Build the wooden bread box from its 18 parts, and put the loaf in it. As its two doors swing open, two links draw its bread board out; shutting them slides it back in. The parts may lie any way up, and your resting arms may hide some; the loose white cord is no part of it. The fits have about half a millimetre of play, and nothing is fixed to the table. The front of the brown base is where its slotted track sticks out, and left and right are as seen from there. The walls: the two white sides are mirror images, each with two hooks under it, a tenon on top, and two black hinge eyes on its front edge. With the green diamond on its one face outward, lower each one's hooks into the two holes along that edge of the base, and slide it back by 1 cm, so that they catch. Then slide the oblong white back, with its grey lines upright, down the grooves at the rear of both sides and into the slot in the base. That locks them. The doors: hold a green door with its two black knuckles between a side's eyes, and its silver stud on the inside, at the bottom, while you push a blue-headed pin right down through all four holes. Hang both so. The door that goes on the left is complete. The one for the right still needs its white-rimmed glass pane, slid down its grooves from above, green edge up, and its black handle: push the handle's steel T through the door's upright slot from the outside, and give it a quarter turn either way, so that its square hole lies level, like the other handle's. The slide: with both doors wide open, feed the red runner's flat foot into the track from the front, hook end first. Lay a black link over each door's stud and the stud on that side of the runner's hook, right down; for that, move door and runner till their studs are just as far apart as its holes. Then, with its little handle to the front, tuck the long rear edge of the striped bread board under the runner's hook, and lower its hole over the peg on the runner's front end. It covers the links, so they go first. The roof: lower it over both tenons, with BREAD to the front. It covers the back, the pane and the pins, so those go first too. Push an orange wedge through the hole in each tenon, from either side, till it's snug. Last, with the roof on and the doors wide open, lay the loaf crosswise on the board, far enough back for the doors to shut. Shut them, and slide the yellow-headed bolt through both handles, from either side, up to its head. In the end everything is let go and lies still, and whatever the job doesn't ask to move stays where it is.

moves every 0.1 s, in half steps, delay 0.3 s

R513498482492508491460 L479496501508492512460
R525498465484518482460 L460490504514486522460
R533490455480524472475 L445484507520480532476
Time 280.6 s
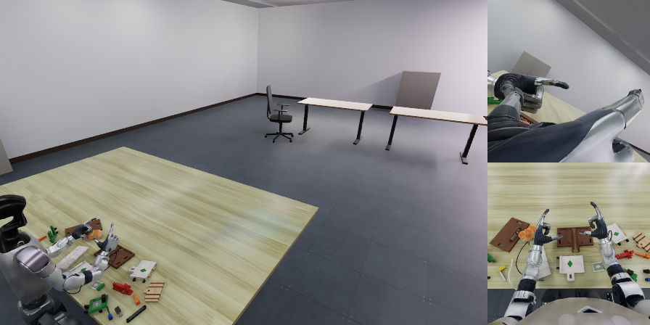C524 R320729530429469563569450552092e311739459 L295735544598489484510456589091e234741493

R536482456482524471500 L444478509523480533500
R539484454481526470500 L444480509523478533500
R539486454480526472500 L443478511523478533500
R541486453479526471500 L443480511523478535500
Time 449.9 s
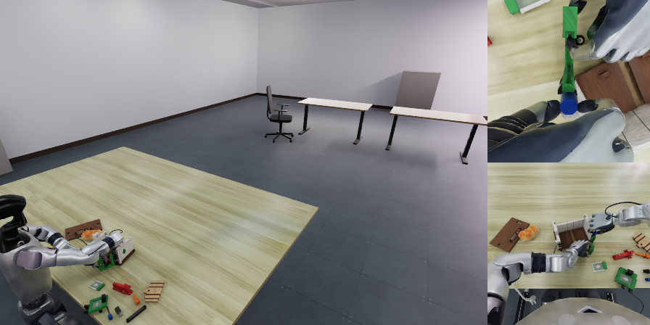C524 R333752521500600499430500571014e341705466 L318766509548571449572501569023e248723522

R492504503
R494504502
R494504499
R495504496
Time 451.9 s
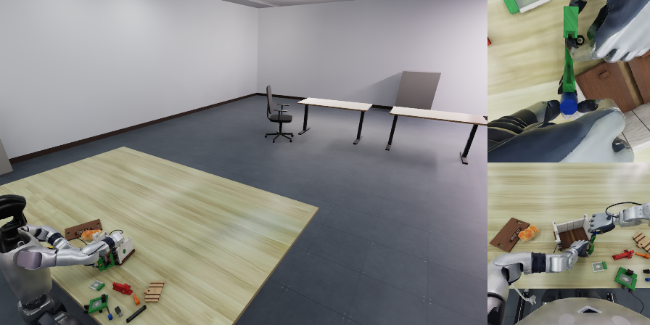C524 R333752521499600500429499571014e341705466 L318766509548571449572501569023e248723522

R496508505
R495508503
R495508503
R497508502
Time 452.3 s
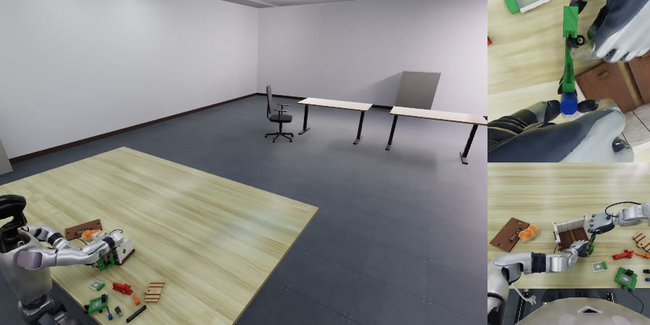C524 R333752521499600499429500571014e341705466 L318766509548571449572501569023e248723522

R497510499
R499510498
R501512497
R501512497
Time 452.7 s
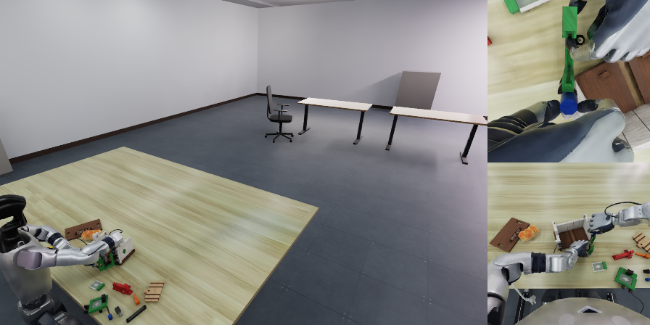C524 R333752521500600500430500571014e341705466 L318766509548571449572501569023e248723522

R501512497
R501512497
R501512497
R501512497
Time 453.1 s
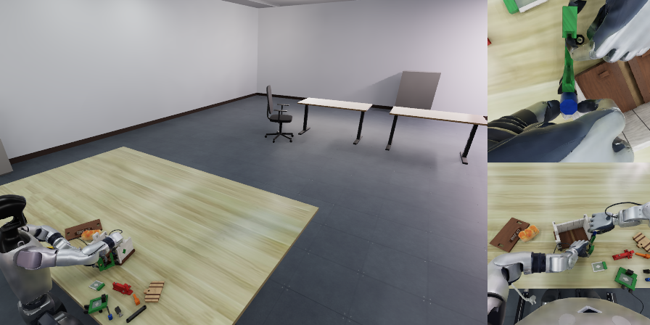C524 R333752521500600500430500571014e341705466 L318766509548571449572501569023e248723522

R499512498
R499512498
R499512498
R501512497
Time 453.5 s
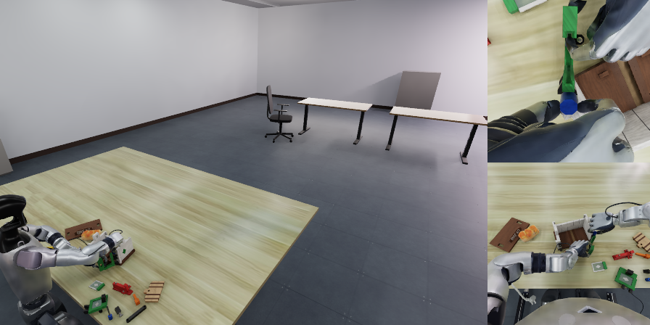C524 R333752521500600500430499571014e341705466 L318766509548571449572501569023e248723522

R501512497
R501512497
R501512497
R501512497
R500508500
R501504502
R501504502
R502504503
R503504505
R502504506
R500504507
R499504506
R496504505
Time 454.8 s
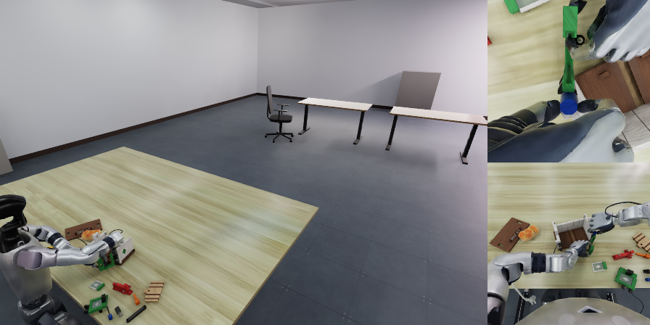C524 R333752521499600499429500571014e341705466 L318766509548571449572501569023e248723522

R494504506
R495506503
R494506502
R494506502
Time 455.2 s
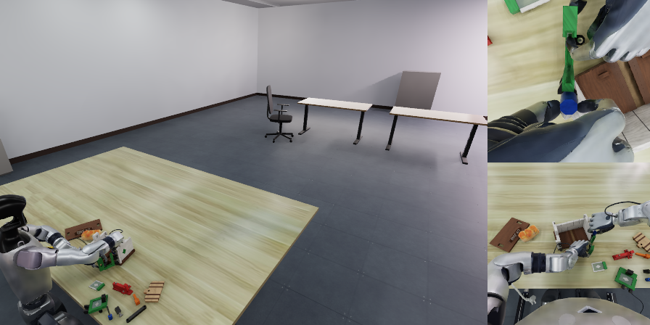C524 R333752521500600499429501571014e341705467 L318766509548571449572501569023e248723522

R493506500
R493506497
R492506495
R494506494
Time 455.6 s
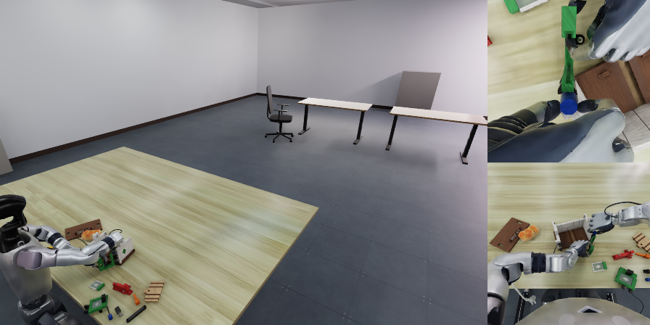C524 R333752521501600499430501571014e341705466 L318766509548571449572501569023e248723522

R496506493
R497506492
R498506489
R501506490
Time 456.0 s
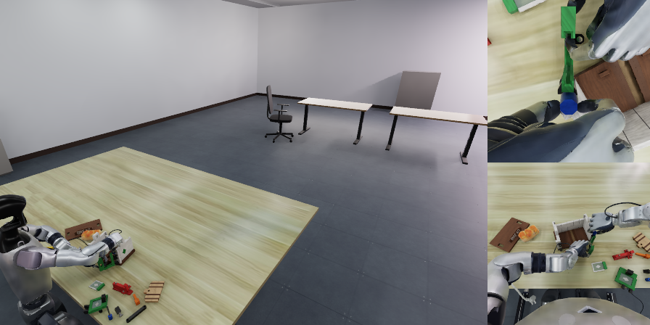C524 R333752521501600500431500572014e342706465 L318766509548571449572501569023e248723522

R502506492
R505506492
R506506494
R506506494
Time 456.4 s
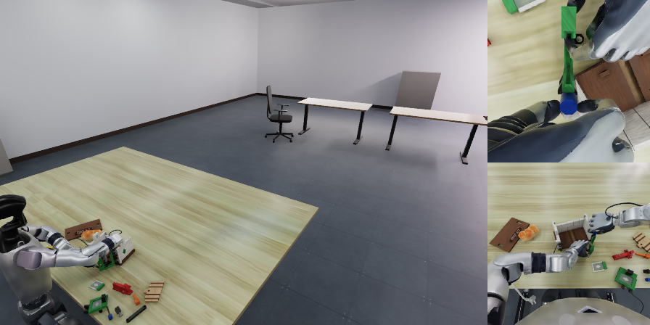C524 R333752521500600501431500572014e342706464 L319766509548571449572501569023e248723522

R507506496
R506506498
R504506500
R506506501
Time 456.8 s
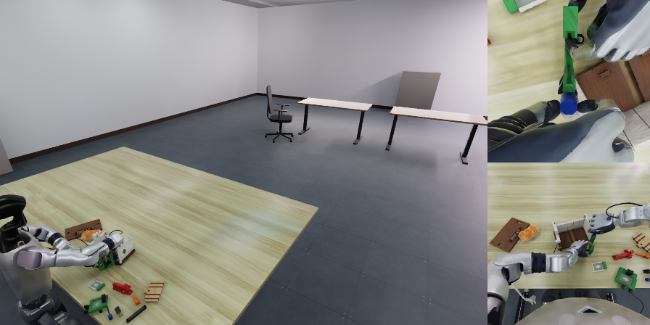C524 R333752521499600501430499572014e342706465 L319766509548571449572501569023e248723522

R506506501
R505506504
R503506505
R502506506
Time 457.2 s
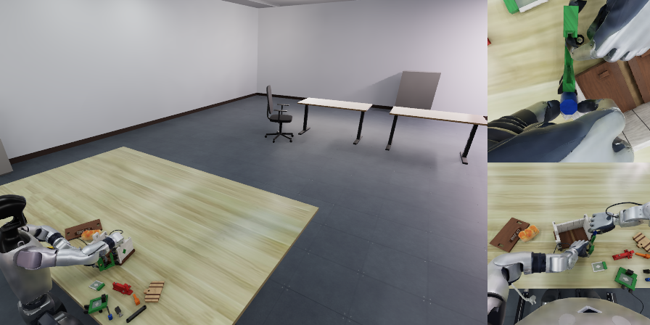C524 R333752521499600500430499571014e341705466 L319766509548571449572501569023e248723522

R502506506
R499506506
R497506507
R496506505
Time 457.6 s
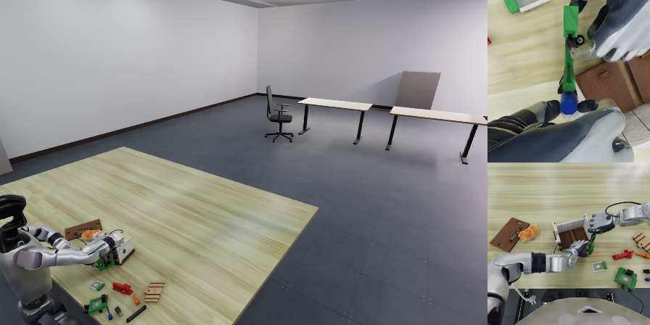C524 R333752521499600500429499571014e341705467 L318766509548571449572501569023e248723522

R496506505
R495508503
R495508503
R496508500
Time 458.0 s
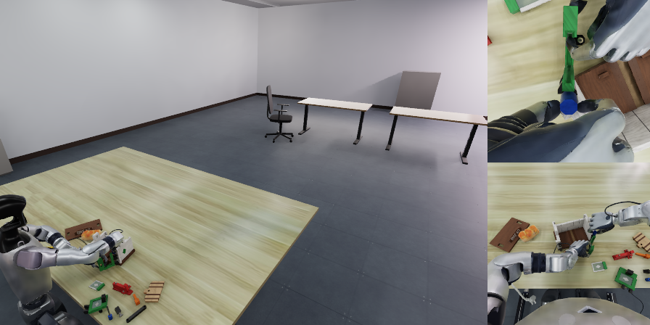C524 R333752521500600499429500571014e341705467 L318766509548571449572501569023e248723522

R497510499
R499510498
R502512496
R501510497
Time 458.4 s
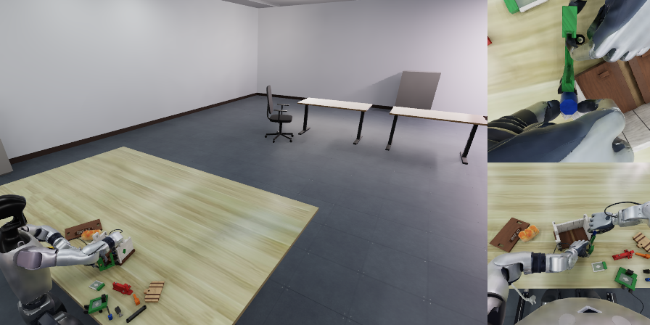C524 R333752521500600500430501571014e341705466 L318766509548571449572501569023e248723522

R501510497
R501510497
R501510497
R501510497
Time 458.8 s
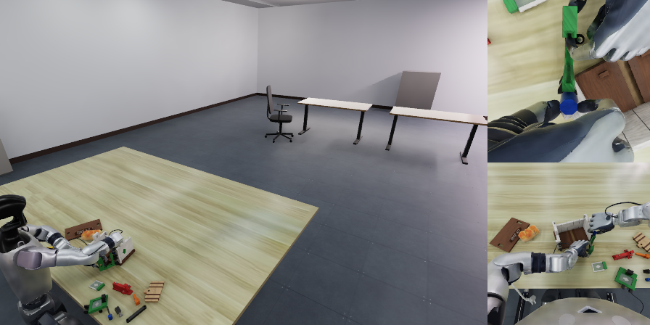C524 R333752521500600500430500571014e341705466 L318766509548571449572501569023e248723522

R501510497
R501512497
R501510497
R501510497
R501510497
R501510497
R501510497
R501512497
R501510497
R501510497 L500500500502500503490
R501510497 L500498500500500504490
R501510497 L498498501499498506490
R501512497 L500498500494498502490
R501512497 L500498500493498500490
R501510497 L500500500495500496490
R501510497 L500500500496500493490
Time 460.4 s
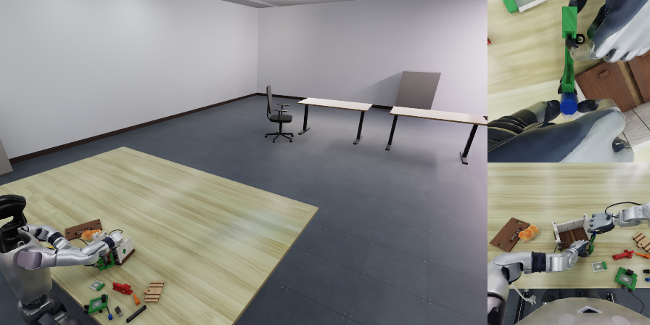C524 R333752521500600500430500571014e341705466 L318766509547572449572502570023e248722523

R501510497 L500502500500500493490
R501510497 L498504501503500493490
R501512497 L498506501507500496490
R501510497 L500506500508500497490
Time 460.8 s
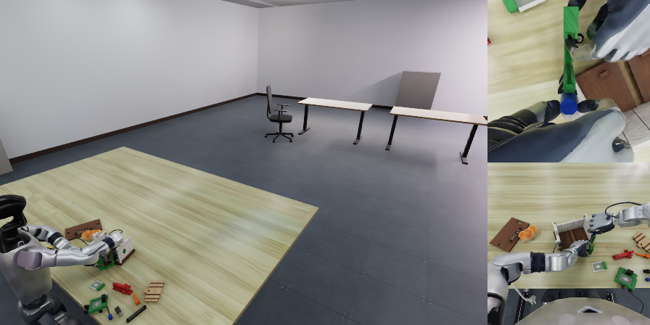C524 R333752521500600500430499571014e341705466 L318766509549569447572503570023e247723523

R501510497 L498506501509500499490
R501510497 L498504501508500502490
R501512497 L498502501506500506490
R501512497 L498500501505500508490
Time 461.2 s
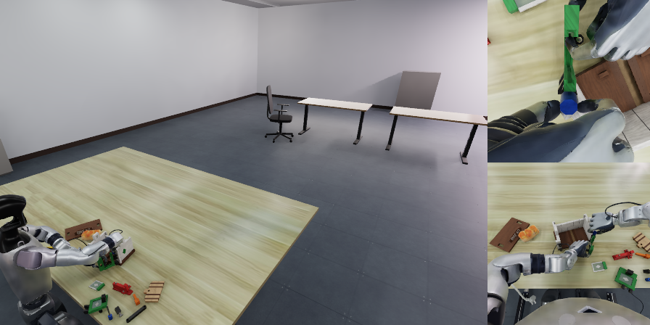C524 R333752521500600500430499571014e341705466 L318767509551570449572499570023e247723522

R501510497 L498498501501500509490
R501510497 L498498501498498508490
R501510497 L500498500496498505490
R501510497 L500498500493500504490
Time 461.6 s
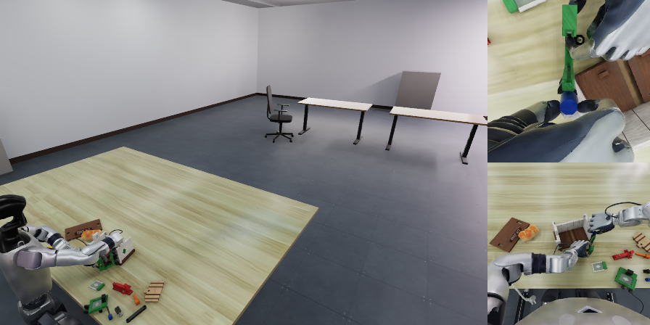C524 R333752521500600500430499571014e341705466 L318767509549572451572499569023e248723522

R501510497 L500498500493500500490
R501510497 L500498500493500497490
R501510497 L500500500500500496490
R501510497 L500504500502500496490
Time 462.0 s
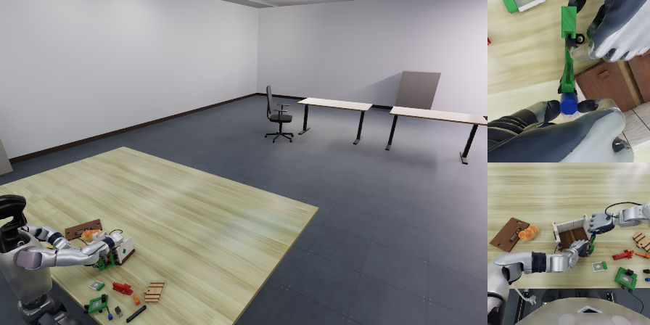C524 R333752521500600500430499571014e341705466 L318766509547572449572503570023e248722523

R501510497 L500504500
R501512497 L498504501
R501510497 L498504501
R501510497
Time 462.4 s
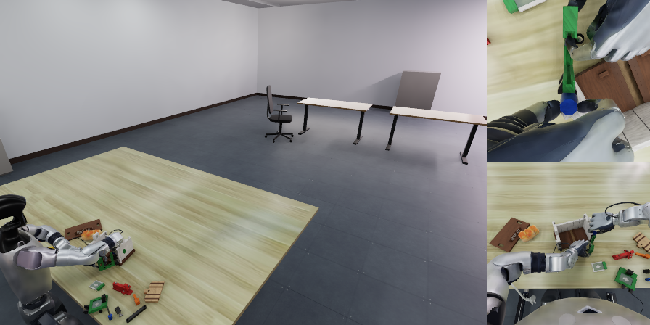C524 R333752521500600500430499571014e341705466 L318766509548570448572502570023e248722523

R501510497 L498504501
R501510497
R501510497
R501510497
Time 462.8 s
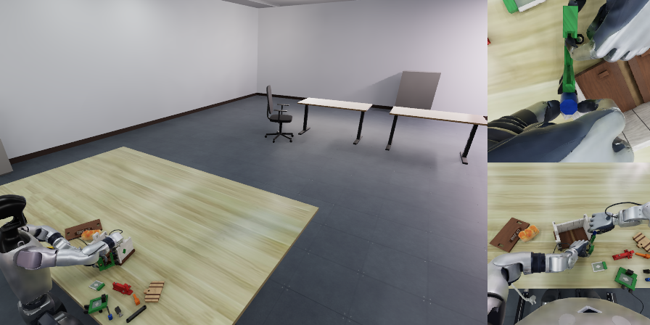C524 R333752521500600500430499571014e341705466 L318766509549571449572501570023e248723522

R501510497
R501510497
R501510497
R501510497
R501510497
R500502500497500499516
R500492500497500499516
R500494500497500499513
R494496499498500501505
R497496499
